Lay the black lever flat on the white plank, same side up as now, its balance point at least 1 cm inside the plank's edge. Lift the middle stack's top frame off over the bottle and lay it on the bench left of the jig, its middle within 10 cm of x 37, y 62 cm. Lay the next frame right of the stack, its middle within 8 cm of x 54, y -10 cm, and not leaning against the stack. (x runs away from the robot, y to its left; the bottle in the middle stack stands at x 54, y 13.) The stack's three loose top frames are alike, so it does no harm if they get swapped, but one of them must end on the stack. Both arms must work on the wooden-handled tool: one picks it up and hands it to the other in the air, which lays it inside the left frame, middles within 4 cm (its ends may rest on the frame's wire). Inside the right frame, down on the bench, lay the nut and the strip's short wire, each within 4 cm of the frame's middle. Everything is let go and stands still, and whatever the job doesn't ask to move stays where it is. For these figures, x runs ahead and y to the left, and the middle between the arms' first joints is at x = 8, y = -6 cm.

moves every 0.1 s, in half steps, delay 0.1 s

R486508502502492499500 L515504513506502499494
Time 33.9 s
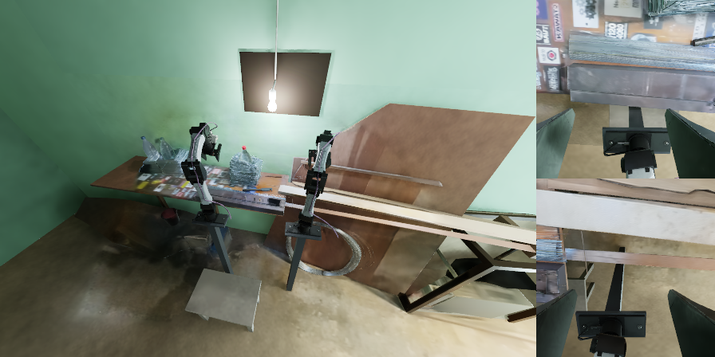C540 R582659464506588547599501486087 L403660492504590544599502486087

R470514507504484498500 L531506523511504499494
R446522512510472498494 L549508534517506499484
R428520511515462495494 L560506538523504498488
R440510504514468496500 L544500524519500498493
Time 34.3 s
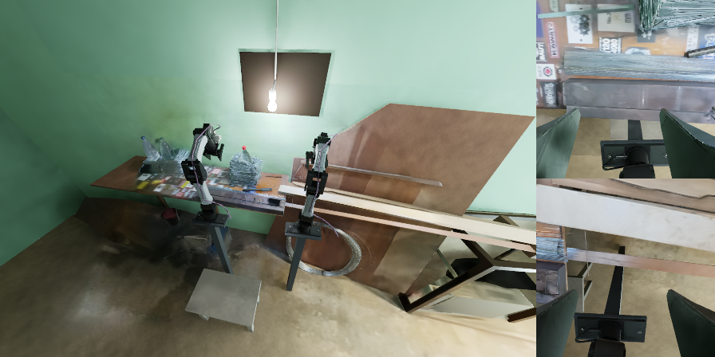C540 R577665466502588548600501494084 L409662498507587549598502482073

R436510505513464499500 L540500519519500498500
R433518512514462498500 L543498526522500499500
R438516509513466499500 L538496520518500500500
R436516505513464499492 L537498518517500499487
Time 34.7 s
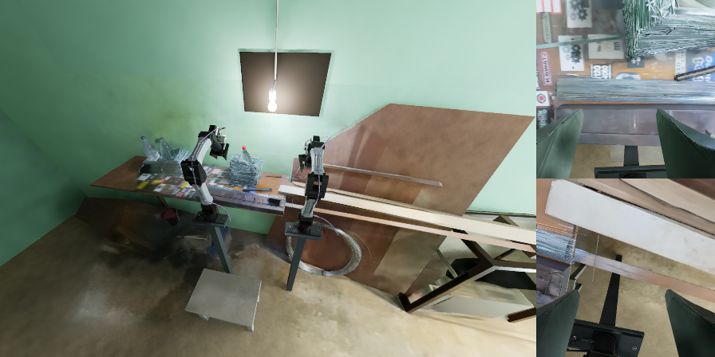C540 R568669469495585552599499512082 L418664504510581557598503479070

R430518511514460498492 L539498526522500499487
R439514506513464499495 L533496518517500499493
R436516505513464499495 L529498515515500500487
R431518508514460498495 L530496521517500499487
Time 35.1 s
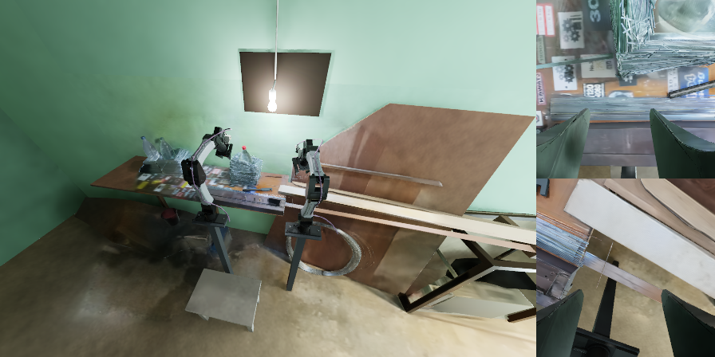C540 R558674471486583554596497529074 L424665509511576564597505477054

R438512505513466499500 L526494514515500500493
R436516505513464499495 L526496514515500500500
R432518510516460497500 L530496521517500499500
R441512506513464499500 L525496515513500499500
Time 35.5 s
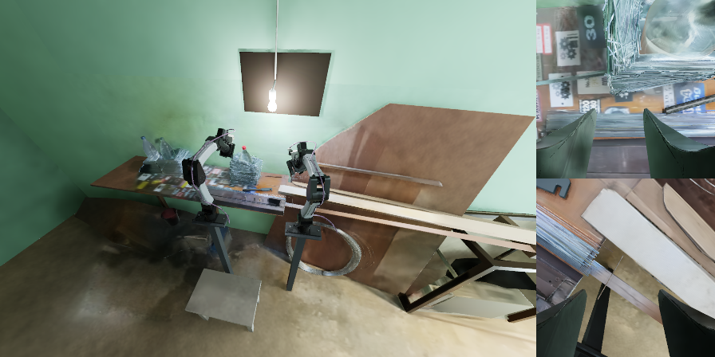C540 R548679474478581555589494545067 L430666513513571569597506476044

R438516505513462499500 L519500513511500499494
R430518511514460498500 L519504518509498500494
R438516505511464499500 L517506512506498499500
R436520505510462498492 L518508514504498500500
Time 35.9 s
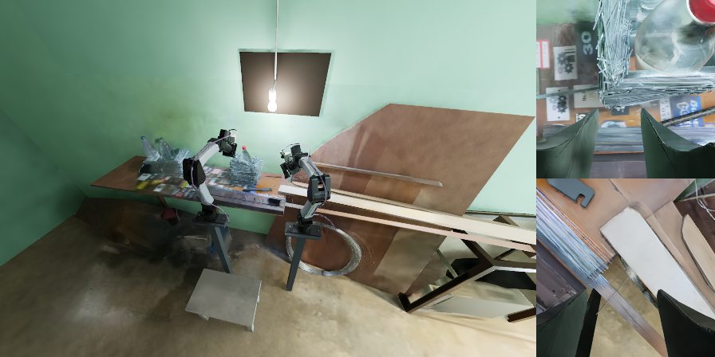C540 R538683476468578554579490560066 L434666516514566573597507475039

R431528512512460497492 L519514518504500500500
R437528507508464498495 L517514517
R436532505507462497495 L511516510
R430530511510458498495 L509514509
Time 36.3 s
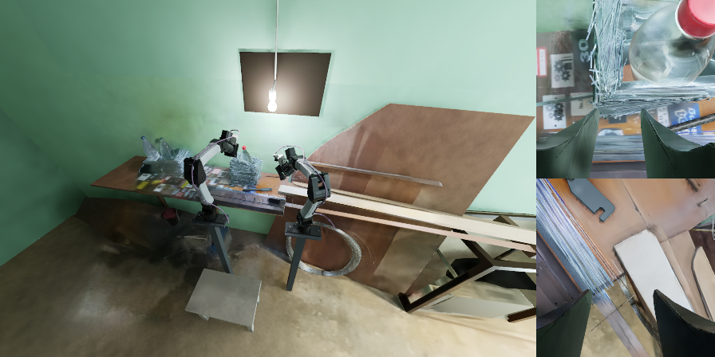C540 R529688479460575552568486572058 L436668519515565575596507475039

R437526507508464498500 L508510507
R436530505507462497500 L508510507
R428530507510458498500 L509510509
R436526505510462498500 L509510509
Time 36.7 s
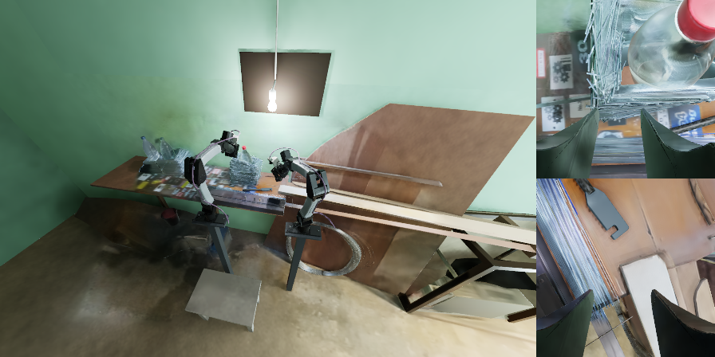C540 R518693482451573547552480583054 L437669520515565575596508475039

R435532504508460498492 L509512509
R428532507510458498492 L509514509
R436526505508462498495 L508512507
R433528503510460498495 L506508504
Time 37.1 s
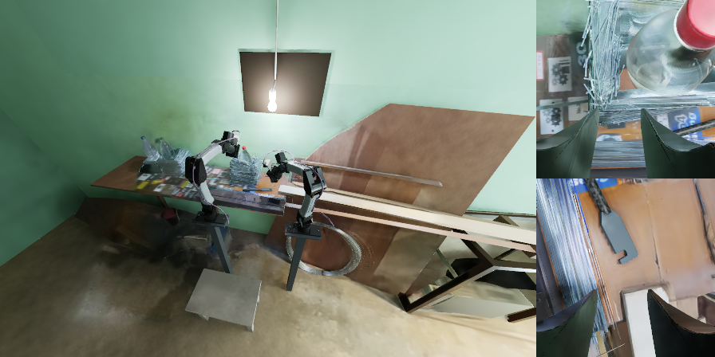C540 R508699484445574540535477591047 L437671521515565575596508475039

R425522511513458500495 L506504504
R433518507512462501500 L505502502
R429520509511460499500 L505502502
R420510518516456501500 L505502502
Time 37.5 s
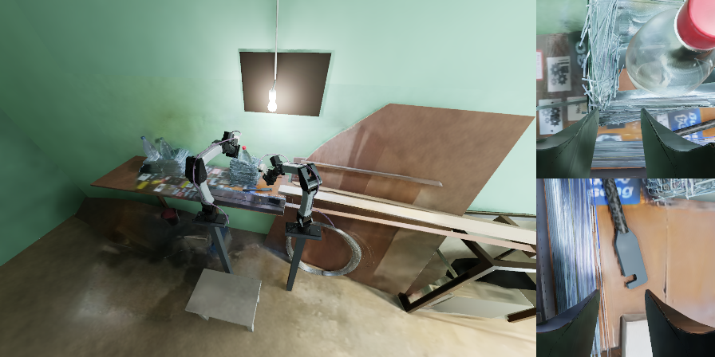C540 R500705485441574533521475595043 L438671521515565575596508475039

R426502517517462503500 L504502503
R431504521516468506494 L501504502
R435504526514474507494
R437510525511476506500
